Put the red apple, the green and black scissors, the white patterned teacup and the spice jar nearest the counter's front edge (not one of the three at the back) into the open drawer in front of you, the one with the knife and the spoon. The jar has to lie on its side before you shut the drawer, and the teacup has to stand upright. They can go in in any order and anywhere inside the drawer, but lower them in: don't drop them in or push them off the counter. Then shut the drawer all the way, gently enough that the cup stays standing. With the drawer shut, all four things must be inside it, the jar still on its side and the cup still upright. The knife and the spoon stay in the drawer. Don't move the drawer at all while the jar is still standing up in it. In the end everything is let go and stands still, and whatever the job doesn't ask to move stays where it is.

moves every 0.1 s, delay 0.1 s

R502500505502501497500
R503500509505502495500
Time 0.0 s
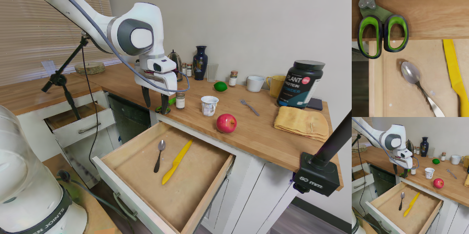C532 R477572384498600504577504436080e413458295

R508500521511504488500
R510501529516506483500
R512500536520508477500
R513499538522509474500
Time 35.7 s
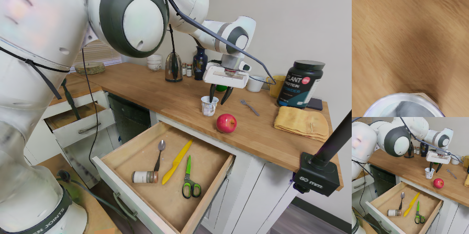C532 R547579411479598499597521511051e472495334

R500499497
R500499498
R500499498
R501499498
R501499498
R501499498
R501499498
R501499498499500499494
R500499498499500499494
R500500498499500500488
R499500499499500500488
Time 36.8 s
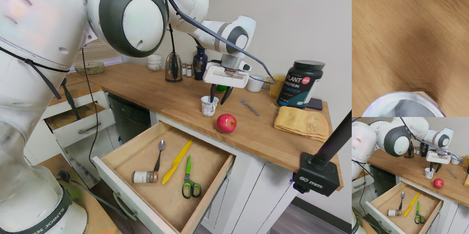C532 R548579411480598499597520511043e472495334

R499500499499500500488
R499500499499500500488
R499500499499500500488
R499500499499499500488
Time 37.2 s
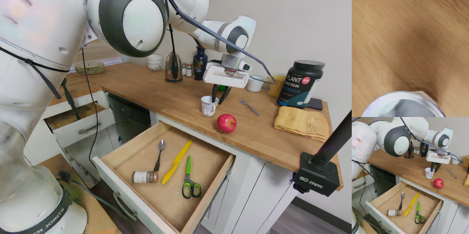C532 R548579411480598498597520511025e472495334

R499500499500499500488
R499500499500500500490
R499500499500500500492
R499500499500500500494
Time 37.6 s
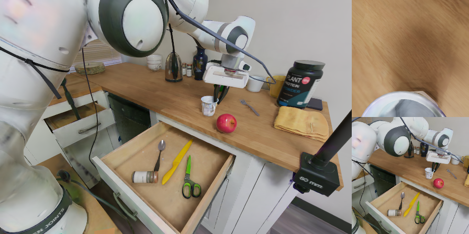C532 R548579411480598498597520511007e472495334

R500500499500500500495
hold
hold
R500499499500500500504
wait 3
R499490498
R499480498
R489465483500498500500
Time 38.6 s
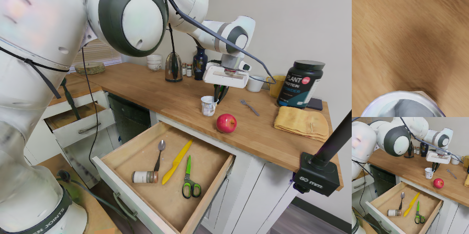C532 R548579411480598498597520511005e471494333

R478454468
R463461446499495502500
R451471429500494502500
R442487420501493503500
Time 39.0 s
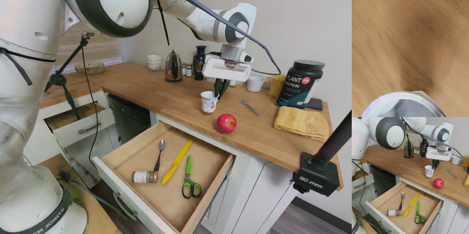C532 R545569403482598496598518512005e465485328

R437499418502493503500
R436511419503492502500
R436518422503492501500
R439526426503492500500
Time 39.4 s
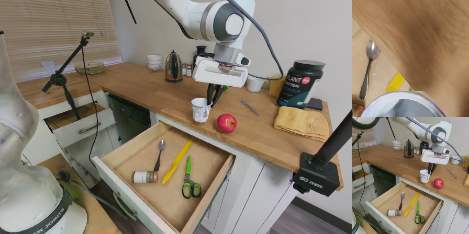C532 R531569379480598493596521518005e450470316

R442530430504493500500
R446536434504493500500
R450540438504493499500
R454543441504493499500
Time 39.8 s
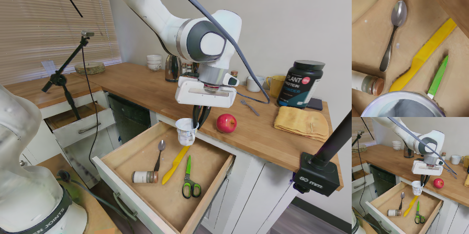C532 R515580356479598492595522524005e436462308

R456545443504493499500
R460549448505493499500
R465552452504493499500
R476561467504495499500
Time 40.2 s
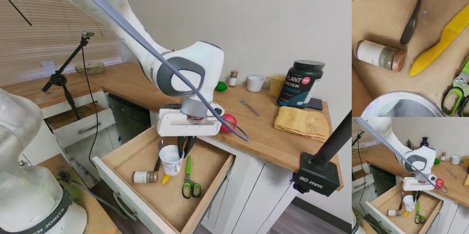C532 R501596337480598491593522529005e429460304

R487568481503497499500
R498566494503497499500
R506563502502497500500
R511550505501497501500
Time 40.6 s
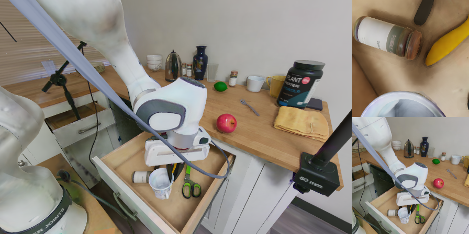C532 R493615329482598493593520531005e435461305

R513538506
R515527506
R517520507
R517512507
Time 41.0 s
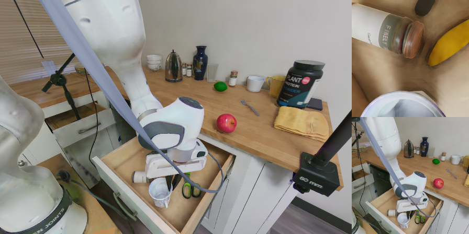C532 R492626329481598493592521533005e446466308

R516508507
R515504507
R514503506
R514502506
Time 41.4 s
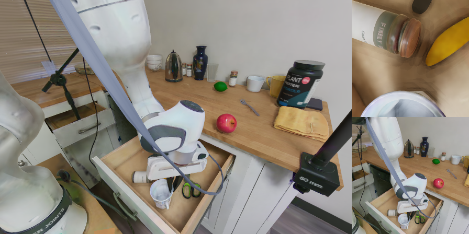C532 R493628329481598493592521533005e449467309

R514502506
R514502506
R513502506
R513503506
R511503505
R509503504
R508503504
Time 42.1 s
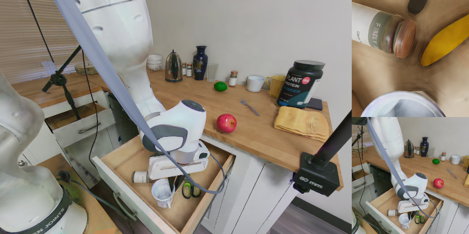C532 R494628329481598493592520533005e450467309

R508502504
R508502504
R508502504
R508502504
R508502503
R507502503
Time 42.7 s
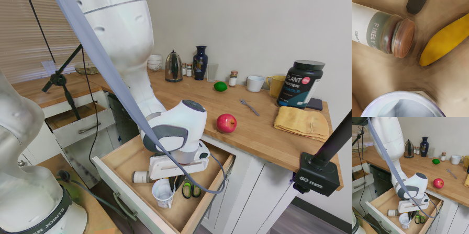C532 R495628330481598493592520533005e450467309

R504502502
R502501501
hold
hold
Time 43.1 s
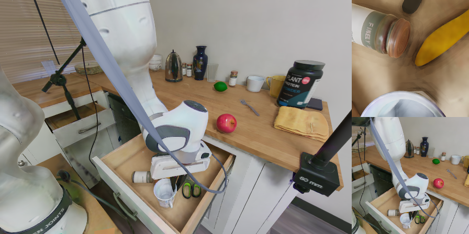C532 R496629330481598493592520533005e451468309

hold
hold
hold
hold
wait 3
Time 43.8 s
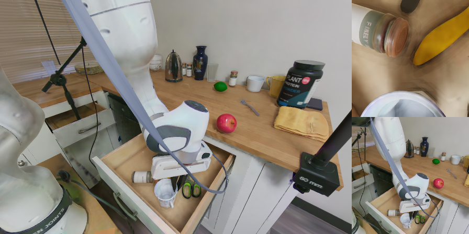C532 R497629330481598493592520533005e451468309

hold
hold
hold
R499500500500500501528
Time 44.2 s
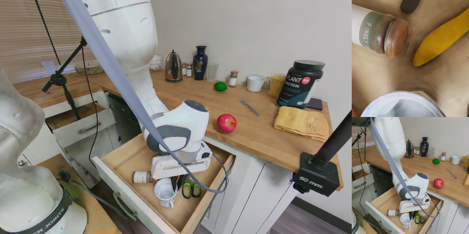C532 R497629330481598493592520534005e451468309

R499500500500500501528
R499500500500500500517
hold
hold
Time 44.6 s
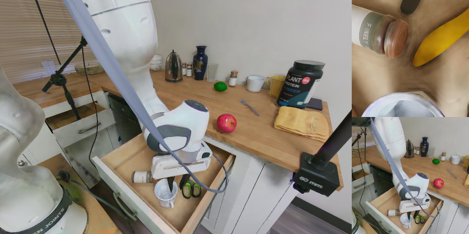C532 R497629330481598493592520534031e451468309

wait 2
R500491500
R502482501
R503467501
R505454502
R515438508501499499540
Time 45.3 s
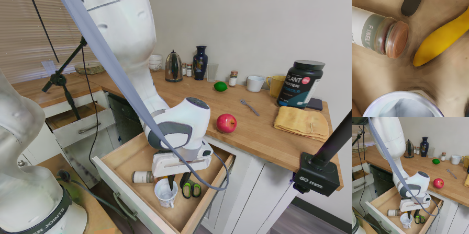C532 R497625331481598493592521534031e449467308

R523428514502498497540
R532423521504497496534
R536422526505496496515
R537423528505495496505
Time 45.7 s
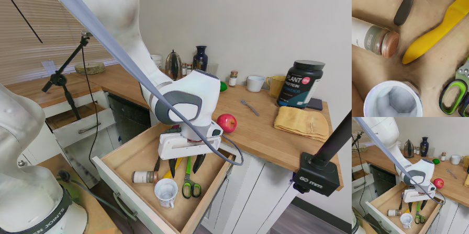C532 R506607334484598492592517535076e437462306

R538426530505494497500
R540430533506494497500
R543433535506494497500
R548439539506493497500
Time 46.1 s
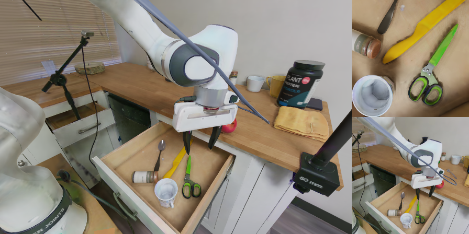C532 R517587340490599493592512538079e430460304

R552444542506493498500
R558456546506492498500
R564467548505492498500
R562482546504492499500
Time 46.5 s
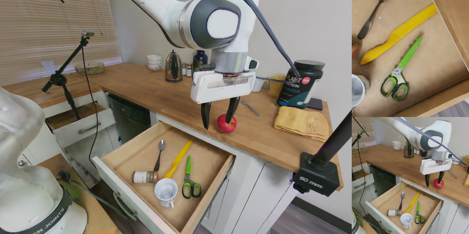C532 R534566350498600496590504543079e433461305

R559492542503493500500
R548500534502494500500
R538503527502494501500
R523504519501495501500
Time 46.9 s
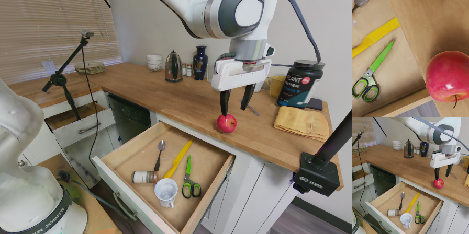C532 R549562360501600499588500547079e444465309

R513502513501496501500
R506500509501496501500
R502499507500496501500
R501499507500496501500
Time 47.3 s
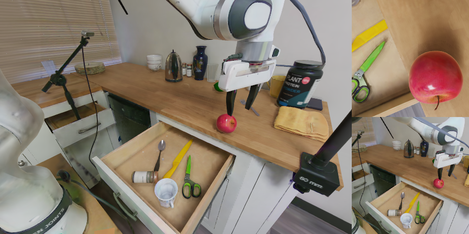C532 R554563362500600500588500548079e449467310

R500500507500496501500
R500501507501497501500
R500501506501497501500
R501501506501497501500
R501501506501497501500
R501501506501497501500
R501501506501497501500
R501501506501497501500
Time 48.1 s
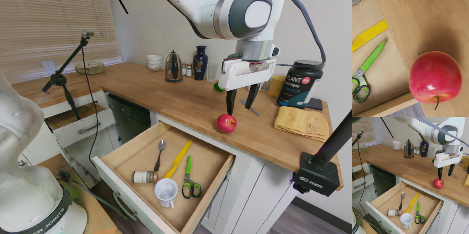C532 R554562363500600500588500548079e449467310

R500501506501497501500
R500501505
R500501503
hold
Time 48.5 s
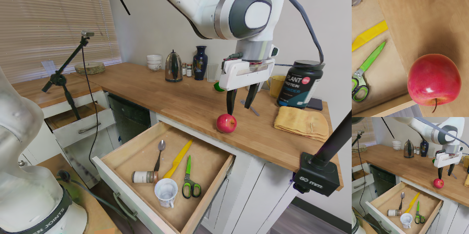C532 R554563364500600500587500550079e450468311

hold
hold
R496505507501502501500
R493512513501504501500
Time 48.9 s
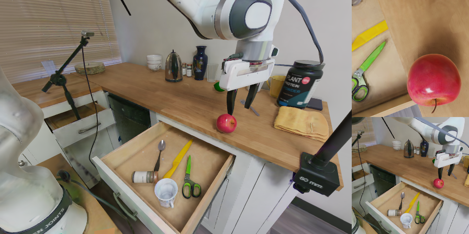C532 R554563364500600500586500551079e450468311

R490520520501507501500
R488527525501509500500
R490533523501509499500
R492537520501509498500
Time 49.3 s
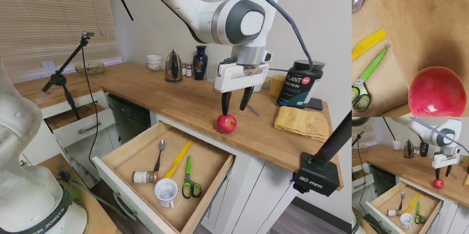C532 R551568369498600499588503547079e452469312

R496536511501507497500
R499533505501505497500
R501530500501503497500
R501527499500503496500
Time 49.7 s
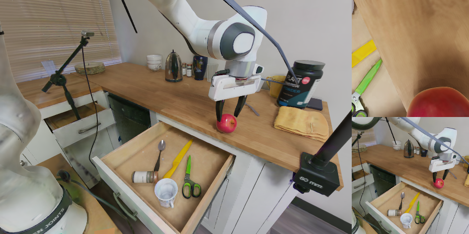C532 R549578373496600500590503543079e455471315

R501525498500503496500
R501524498500502496500
R502517498500502496500
R502510498500502496500
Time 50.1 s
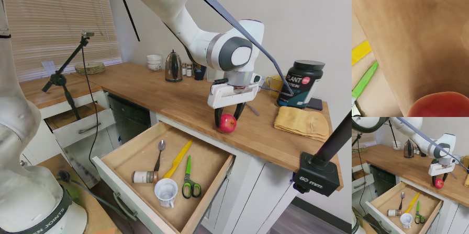C532 R549585373496600500590504543079e457473315

R502505498500502496500
R502502498500502496500
R502501498500502496500
R502501498500502496500
R502501498500502496500
R502501498500502496500
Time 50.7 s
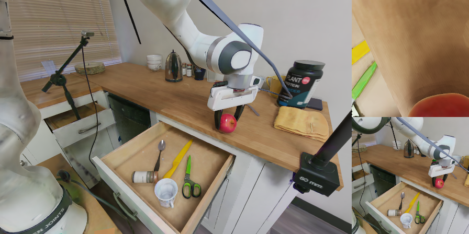C532 R549586373496600501591503542079e458473316

R500501497499501496500
R498501497
R497499498
R497497499
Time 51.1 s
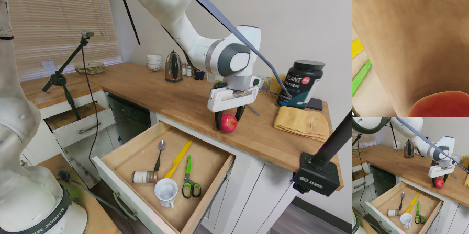C532 R550587373499600500591501541079e458473316

R497496499
R497496499
R497496499
R497497499
R497498499
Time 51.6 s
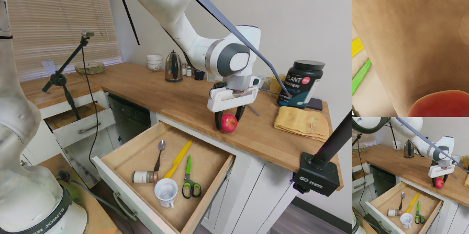C532 R550587373499600500591501541079e457473316

R498499500
hold
hold
hold
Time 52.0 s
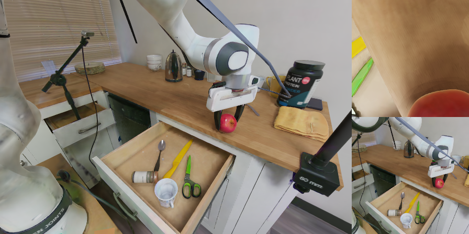C532 R550586372500600500591500541079e456472315

hold
R500501500500500500494
R500501500500500500494
R500501500500500501488
R500501500500500501494
R500501500500500501488
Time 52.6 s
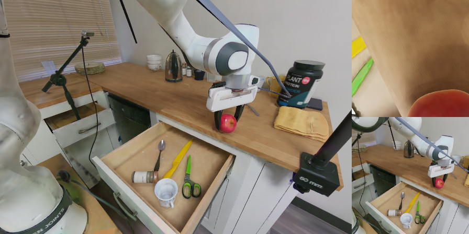C532 R550586372500600500591500541076e456472315

R500501500500500501494
R500501500500500501494
R500501500500500501494
R500501500500500501504
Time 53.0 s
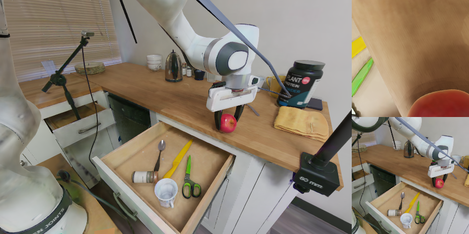C532 R550586372500600500591500541075e456472315

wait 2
R499491500
R498481500
R481467501
R463453502
R437459504
R416470503
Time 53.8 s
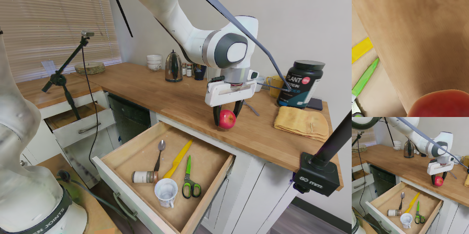C532 R546580373500600499591501542075e452470314

R401486501501502500500
R396496498
R399507497
R404514496502502498500
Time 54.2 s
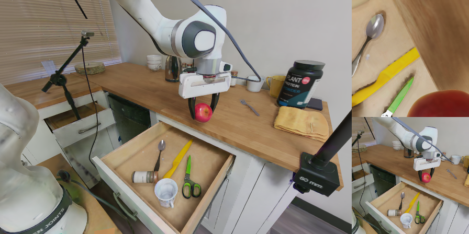C532 R524575376498600498591503542075e437463311

R409523496503502498500
R413529497503502498500
R417536498503502497500
R421540498503502497500
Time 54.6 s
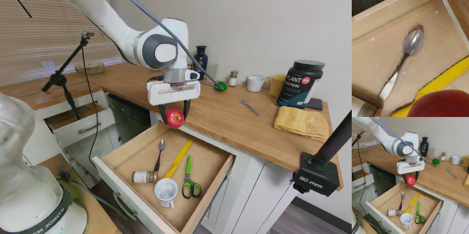C532 R493584376497600498591504542075e421459307

R424544499503502497500
R426546500503502498500
R432550501503502498500
R437555502503502498500
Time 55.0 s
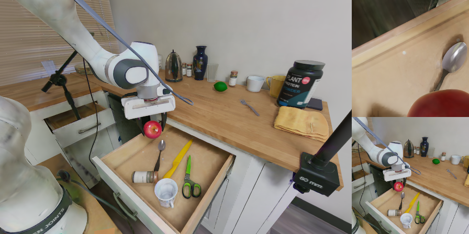C532 R470598376498600498591502542075e416459307

R455565503503502499500
R471575504502502500500
R486574505502502502500
R494571507503503504500e590536555
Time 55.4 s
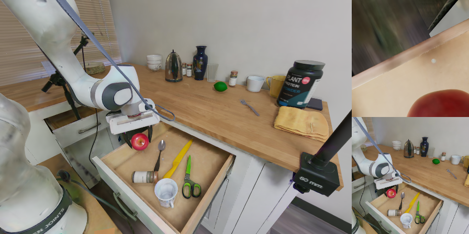C532 R456615374503600498591498542075e423461313

R498560508503503504500e572535550
R499549509502502504500
R500535511501501503500
R501524513
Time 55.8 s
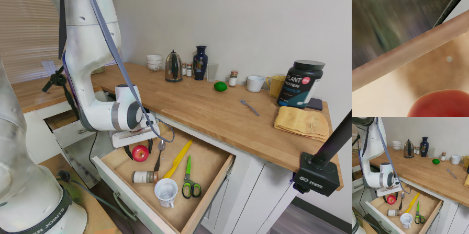C532 R455631373500600498592501540075e441468324

R502513513
R503507511
R503503509
R503501508
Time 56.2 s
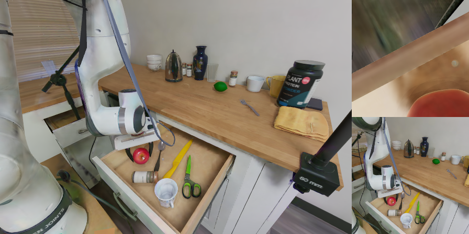C532 R454635374499600498592502540075e445472330

R502501507
R502501507
R502501507
R502501507
R502501507
R502501507
R502501506
